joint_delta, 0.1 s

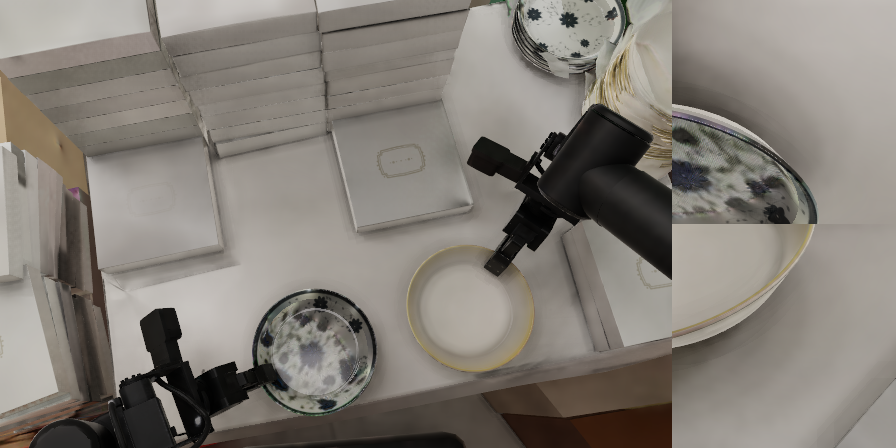R joints -73 -38 98 -64 -43 57 71, 405 -251 60, -45 37 -81, 62 -52 -58, 6. L joints 16 46 -15 -118 117 39 39, 264 117 54, 21 -61 -76, 26 -72 65, 4. Camera 221 14 987, 28 -2 -96, -8 -100 0

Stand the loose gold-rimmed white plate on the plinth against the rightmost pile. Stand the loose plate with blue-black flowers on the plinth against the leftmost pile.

R499500500502500499501494 L501499502498500499498496
